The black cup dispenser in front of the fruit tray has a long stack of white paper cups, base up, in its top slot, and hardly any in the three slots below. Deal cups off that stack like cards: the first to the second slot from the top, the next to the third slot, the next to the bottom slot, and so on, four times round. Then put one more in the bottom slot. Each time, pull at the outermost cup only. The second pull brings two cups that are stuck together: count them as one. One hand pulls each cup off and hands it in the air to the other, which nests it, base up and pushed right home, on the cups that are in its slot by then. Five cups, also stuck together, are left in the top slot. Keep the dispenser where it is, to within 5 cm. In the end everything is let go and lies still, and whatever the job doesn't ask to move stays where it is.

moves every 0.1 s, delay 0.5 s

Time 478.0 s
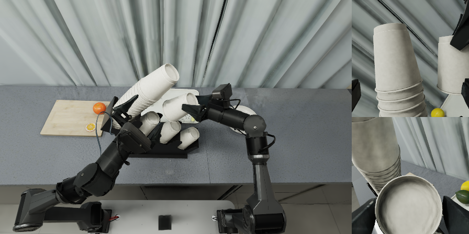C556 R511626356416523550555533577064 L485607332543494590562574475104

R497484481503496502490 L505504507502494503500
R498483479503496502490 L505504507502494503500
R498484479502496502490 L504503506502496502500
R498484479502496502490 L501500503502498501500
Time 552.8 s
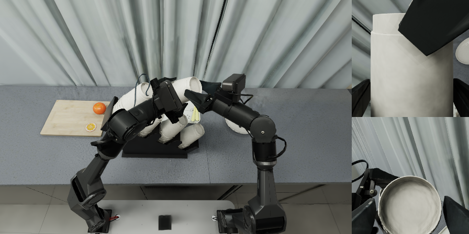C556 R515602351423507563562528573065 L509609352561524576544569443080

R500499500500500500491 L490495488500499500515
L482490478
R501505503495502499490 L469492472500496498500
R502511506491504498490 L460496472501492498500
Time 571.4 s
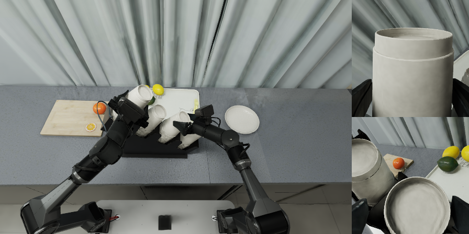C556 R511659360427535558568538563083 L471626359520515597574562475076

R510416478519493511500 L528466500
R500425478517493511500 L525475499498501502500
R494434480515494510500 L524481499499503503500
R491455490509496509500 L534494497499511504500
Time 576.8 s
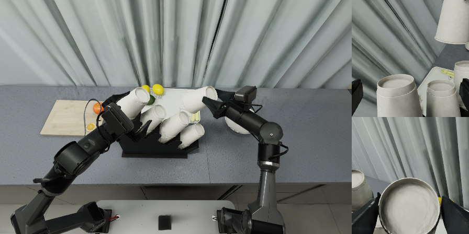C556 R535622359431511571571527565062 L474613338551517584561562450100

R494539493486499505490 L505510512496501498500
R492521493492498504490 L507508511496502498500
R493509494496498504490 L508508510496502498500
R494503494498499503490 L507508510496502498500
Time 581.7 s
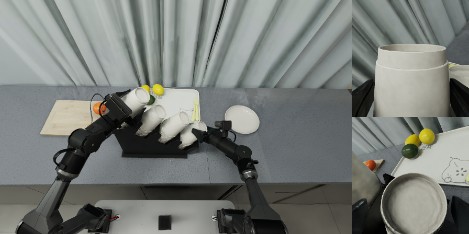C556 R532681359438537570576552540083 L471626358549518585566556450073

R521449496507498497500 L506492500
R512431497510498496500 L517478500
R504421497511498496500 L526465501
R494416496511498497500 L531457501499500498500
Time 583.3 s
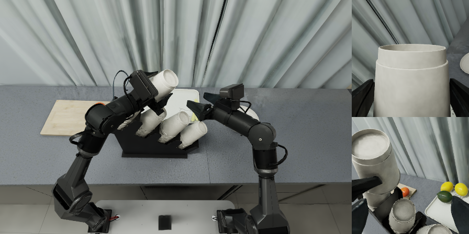C556 R519613350430523568571533562083 L497606358564519575556555438073

R508475512509507506500 L497490493
R509475511510507506500 L497490493
R509476510509507506500 L497491493
R508479509508506505500 L497491494
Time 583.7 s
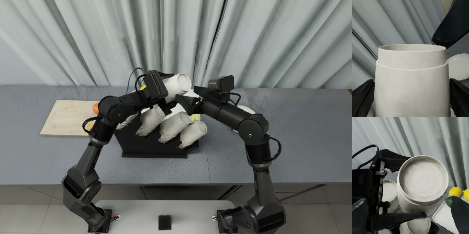C556 R511608351429523567570533563083 L506610359575520563544555429073

R506483508507505505500 L497492495
R504487506505504504500 L497493495
R503492504504503503500 L498496497
R501497502
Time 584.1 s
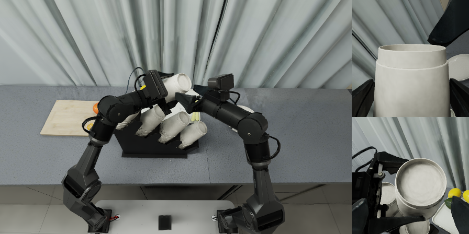C556 R511607352430522568571533562083 L506610359576520562544556429073

hold
hold
hold
hold
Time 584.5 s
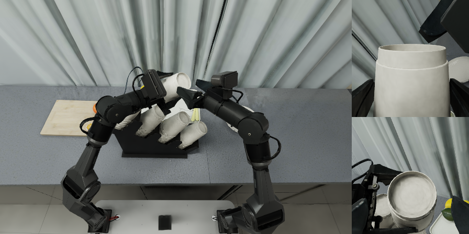C556 R513603354432515572572532561083 L505608357576518562544556430073

hold
R501499498
R501498498
R501498499
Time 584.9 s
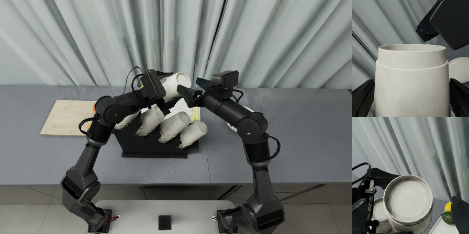C556 R513602354433514573573532561083 L505608357576518562544556430073

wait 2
R493500504500500501495
R486502509500500501495
R484503513500500501495
R485505516500500501495
R491503513499500501495
R496500507500501501495
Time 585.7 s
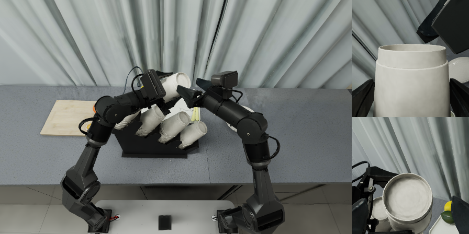C556 R513603354433514573573532561082 L505608357576518562544556430073

R498499503500500501495
R499498501500500501495
R499498501500500501495
R499498501500500501495
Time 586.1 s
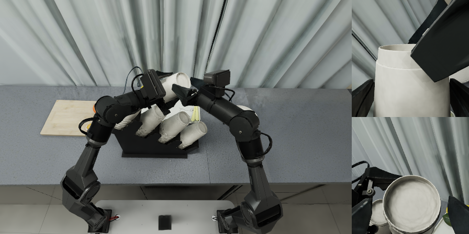C556 R508604357432514572572531562075 L505608357576518562544556430073

R499498501500500501495
R499499501500500501495
R499499501500500501495
R500500501500500501495
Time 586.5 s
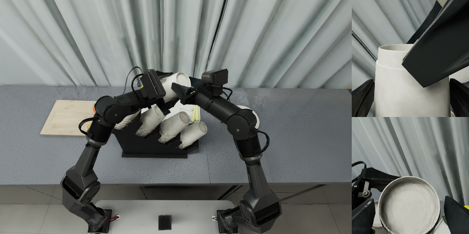C556 R508604358433514573573531561067 L505608357576518562544556430073

R500499500500500501495
R500500500500500501490 L499500498500500500525
L497500497500500500525
R500501500499501500490 L485497487500500500515
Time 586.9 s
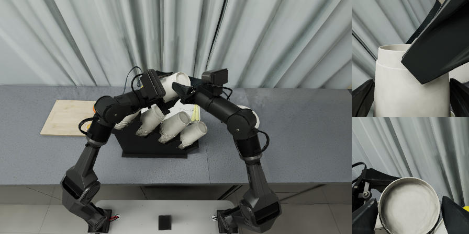C556 R508604358433514573572531561063 L505607357576517562545556430073

R500503500 L472493476
R501513501492504501490 L451496473501499499500
R503522502487508502490 L435501475502498498500
R503532504479512503490 L429516481501497496500
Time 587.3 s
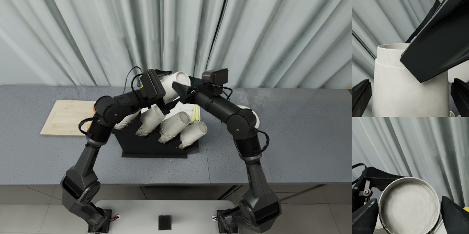C556 R508603358433513573572532561062 L505608357576518562545555430088

R504534503476515503490 L430528487501496495500
R502532502473517502490 L437542489500495494500
R500531504472518500490 L444550489499495494500
R499524505478516498490 L461545491498497494500
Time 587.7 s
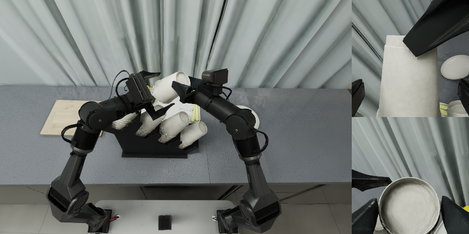C556 R507605359434515574573535558062 L493606351576517563546554430096

R501519504484513497490 L476537493498499494500
R504510502492508497490 L492523497497502494500
R507502501497505498490 L500514501497504495500
R509497500501504498490 L504509503496506496500
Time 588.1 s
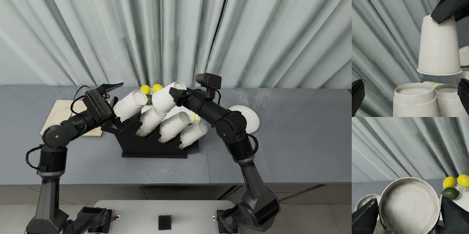C556 R506617358444533576578552535062 L466613345569511571556554437096

R509495500502503498490 L505509504495506496500
R509496500502503498490 L505509504495506496500
R509496500502503497490 L506509504495506496500
R508496500502503498490 L504509505495505497500
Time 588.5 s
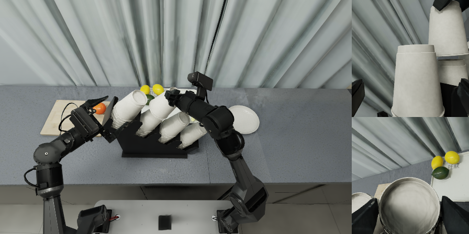C556 R503624359452548573581557516062 L456622342564507577562554443096

R506497500 L502507505496503498500
R503498500 L501504503498502498500
R501499499 L500502502
hold
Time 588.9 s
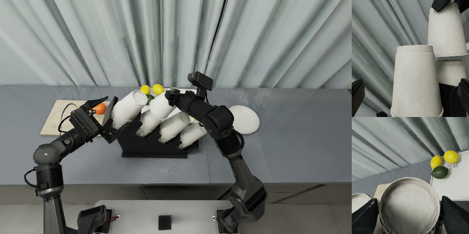C556 R504624359453548574581557515062 L456622342565506576562554443096

hold
hold
hold
hold
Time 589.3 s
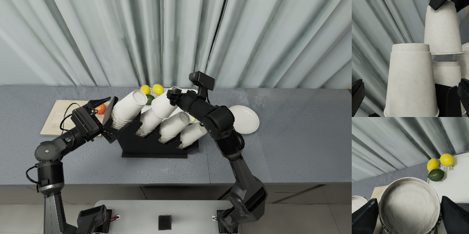C556 R505623359455548575582555514062 L457624343568507573561550439096

hold
hold
hold
hold
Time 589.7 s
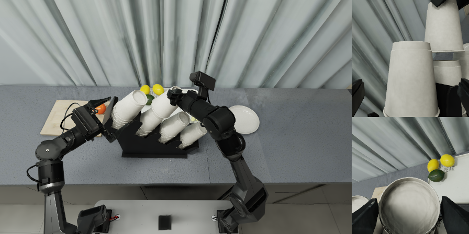C556 R506623359455548575582555514062 L457624343568507573561549438096

hold
hold
R494507500 L508500505500500500491
R489516500500499499490 L515500511501500500491
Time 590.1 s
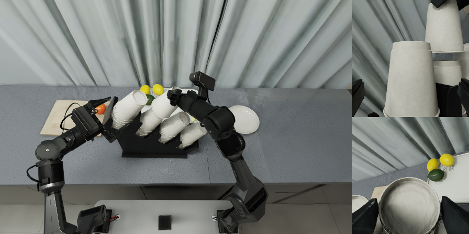C556 R506623359455548575582555514062 L457624343568507573561549438096

R480526501 L523501523501499500494
R473532502 L527502535
R471535502 L522502534
R471537502 L516501528500497500500
R477529502 L509499517501497500500
R484521502 L505496510502498501500
R491513501 L501495504503498501500
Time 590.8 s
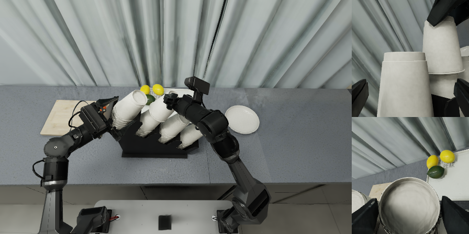C556 R501630359455549575583554514062 L464624346570506571560550437088

R494510501 L499495501503498502500
R498504500 L498495500503498502500
L499495499502498502500
L499495499502498502500
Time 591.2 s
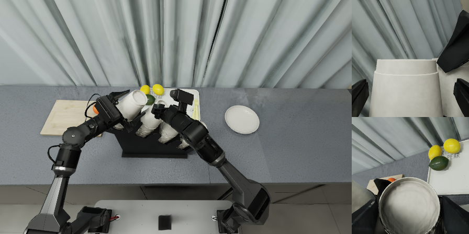C556 R492643359455550574583554514062 L470626355570507571561548436088

L498495499502498502500
L498496499
L499497499
L499497499
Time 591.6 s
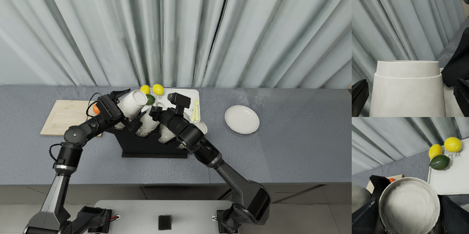C556 R490646359455549575583554514062 L471626356569507572561548437088

L499497499
L499498499
hold
hold
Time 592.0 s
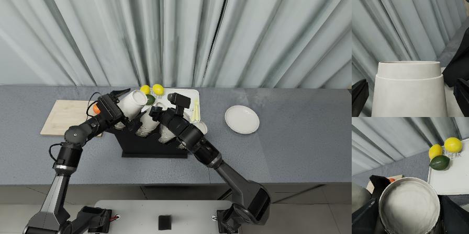C556 R490646359455549575583554514062 L470626356568507573561549438088

hold
hold
hold
hold
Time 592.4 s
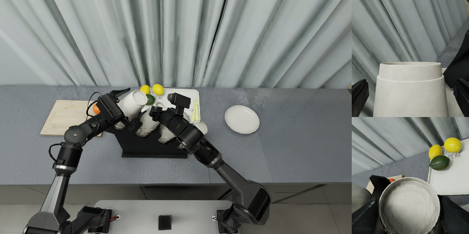C556 R490646359456549575583554514062 L470625356568507573561550438088

R500500500500500501523 L500500500500500500476
R500500500500500501523 L500500500500500500476
R500501500500500501514 L500500500500500500488
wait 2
R501498500
R501498500 L500500500500500500506
R506491497
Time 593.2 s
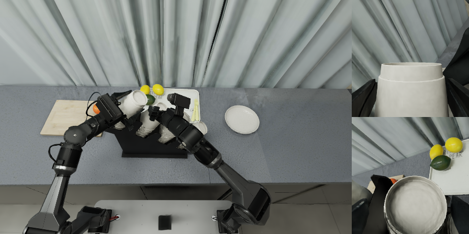C556 R490646359455548575583555514082 L470625356568507573561550438068

R512484494
R526473489502497499500 L503496500
R538463485505494499500 L507491499
R542454482509489499500 L516478499
R539449480511486500500 L523468501501500499500
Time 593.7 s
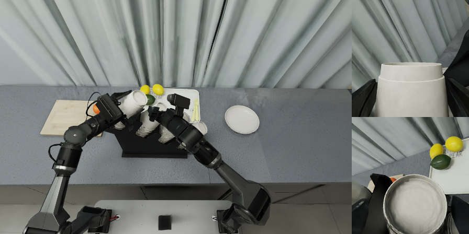C556 R490646359455548575582555515083 L470625356568507573561550438068

R527444479513483501500 L527461503
R516442479514480502500 L529458504
R502448483513481503500 L526461505
R491457487510483503500 L523467505
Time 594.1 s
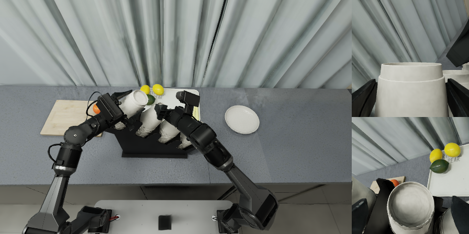C556 R498637356452545575582554519083 L472623355569507573560550438068

R483476497505487503500 L529486500501500501500
R481494506500491501500 L535502495502503502500
R483504509498494501500 L533511494504503503500
R486506508497496501500 L528511496506501502500
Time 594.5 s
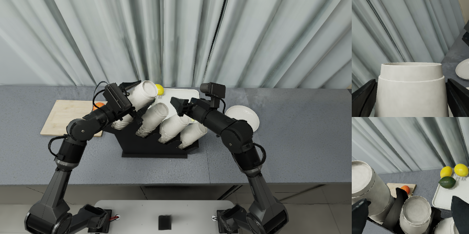C556 R510617350440532573576550540083 L482609353570506571559550437068

R488505505497496501500 L515504501506499501500
R489504504497496502500 L505497504506497499500
R490504504497496502500 L499492504506497498500
R490504504497496501500 L498491504506497498500
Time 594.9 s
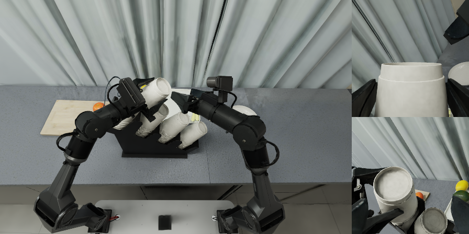C556 R508606348432524569571547553083 L493607351573510568555550433068

R492503503498497501500 L497491503506497499500
R495502501 L497490503506497498500
R498500499 L497491502504498499500
L497494501503499499500
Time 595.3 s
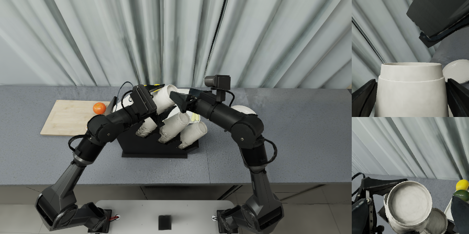C556 R507607349432525569570547553083 L499611349574512566552552432068

L498496500
L498496500
L499497499
L499498499
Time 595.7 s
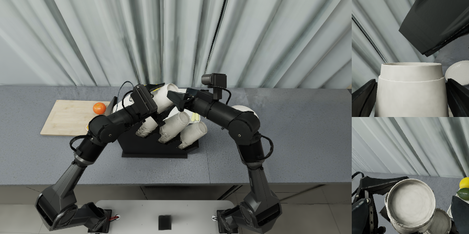C556 R505608350430526567569549554083 L499611350573509568554554435068

L499498499
L499499499
hold
hold
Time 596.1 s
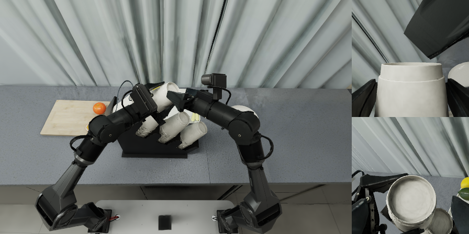C556 R505608350429526566568549554083 L499610351573508568554554436068

hold
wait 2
R493504505500500501495
R486508509501501501495
R483509512501501501495
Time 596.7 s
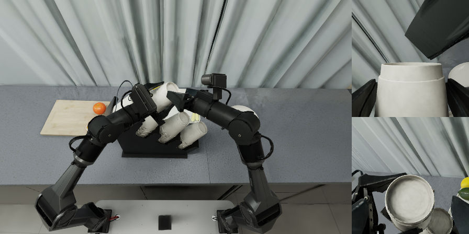C556 R505608350429526566568549554083 L499609350573507568554555436068

R484509515500501501495
R491506511499501501495
R496503506500501501495
R499500502500501501495
R500499501501501501495
R501499500501501501495
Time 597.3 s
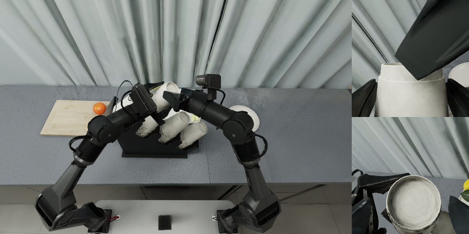C556 R501609351429525566568549555076 L499609350573507568554555436068

R501499500501501501495
R501499500500501500495
R501499499500501500495
R502498499500501500495
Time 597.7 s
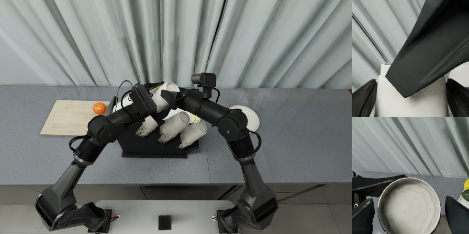C556 R499611354429525566568549555069 L499609350573507568554555436068

R502498499500501500495
R501498499500500501507
R501498499
R501498499
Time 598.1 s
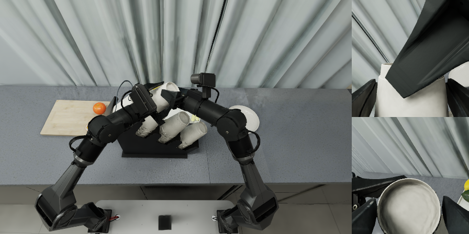C556 R499611354429525566568549554064 L499610350573508568554555436068

R501499499500500500490 L498499499500500500521
R501499499 L497499497500500500521
R502499500 L487498487500500500512
R502500500 L478498478
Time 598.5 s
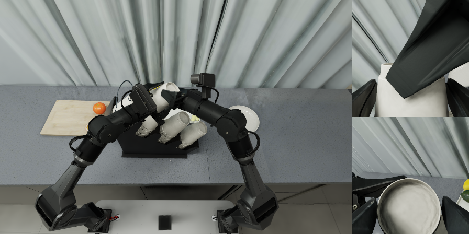C556 R499611354429525566568549554063 L499610350573508568554555436068

R513508507499500497490 L465501472497496502500
R523516513498500496490 L456505470495494503500
R540531517496500493490 L446518480492488506500
R550543517494500491490 L442528489490484508500
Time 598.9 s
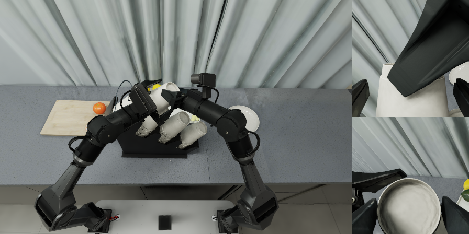C556 R499611354430525566568550554063 L498609350573507568554555437087

R552547510493498490490 L444539503488480509500
R548546503493497491490 L448546512487479509500
R530538497494495494490 L463541517489482508500
R514531494495495496490 L477534516490487507500
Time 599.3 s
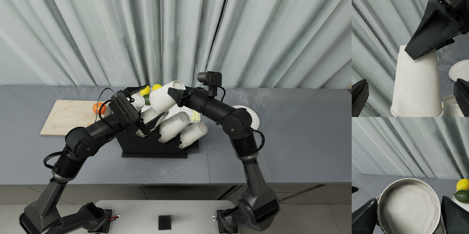C556 R506613357432527568571549551062 L485606340570507571557555439087

R501520494496494499490 L489523513493492505500
R495512495497495500490 L495517511495495504500
R492508496497495501490 L499513509496497503500
R492507496497495501490 L501512509496498503500
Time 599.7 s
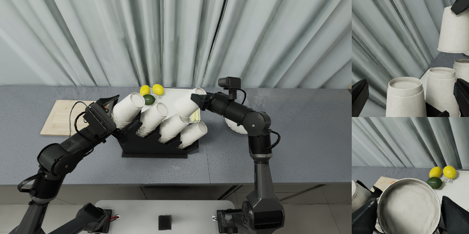C556 R526626361438538569577545545062 L466614338553517583565554447087

R492507496497495501490 L502512509496499503500
R492507497497495501490 L502512509496499503500
R493506497497495501490 L502511508496499502500
R494504498498497501490 L501509507497499502500
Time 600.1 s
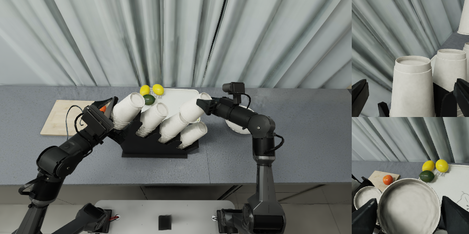C556 R530631361439540568578543545062 L461618340545522586568554451087

R496504500 L501506505
R498503501 L500503503
R500502502
hold
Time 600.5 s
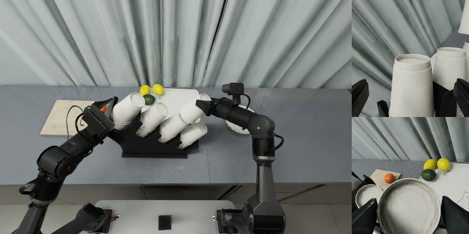C556 R529631360437541566577544546062 L462619340545523586568554450087

hold
hold
hold
hold
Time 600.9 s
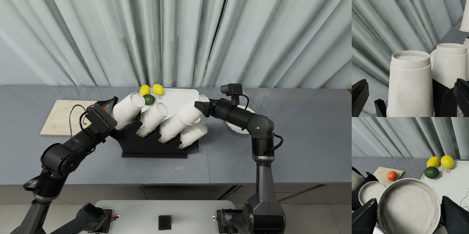C556 R528632359436541565576545547062 L462621342544526586567554450087

hold
R494510501 L507503510500500500496
R488520501 L513506520
R481529501 L519509532
R477532500 L522509539
R476532499503501500490 L518505532
R476532499503501500490 L513500523503500499500
R481524499503501500490 L506493511504500498500
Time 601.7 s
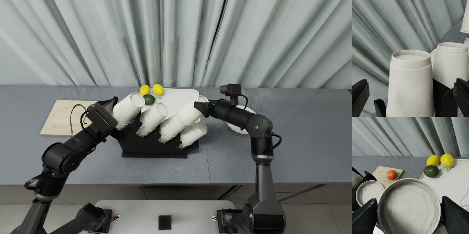C556 R527635360435542564576546547062 L463622343543527586567554449086

R486515498504501500490 L502489504505500498500
R491506498504501500490 L500487499505500498500
R493503497504500500490 L499487497504500498500
R496500496 L499488497504500498500
